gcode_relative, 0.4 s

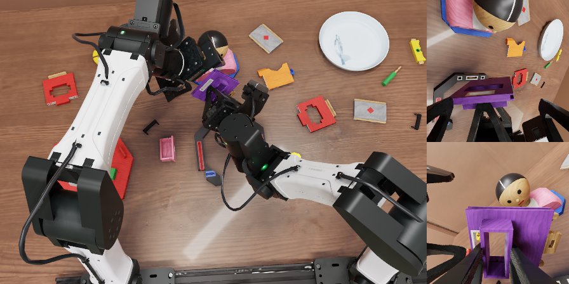R 388 40 144, 92 29 -25, 0 -66 -75, 27. L 411 62 189, 23 -55 -80, 25 -76 60, 92. Camera 30 52 850, 33 0 -94, -6 -100 -2

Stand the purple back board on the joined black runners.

T1 G91 G1 X-0.2 Y-0.2 Z-1.3 A-0.1 B-0.4 C-0.1 S0.0
T2 G91 G1 X-4.4 Y-3.0 Z-14.8 A0.2 B1.5 C-0.2 S93.2
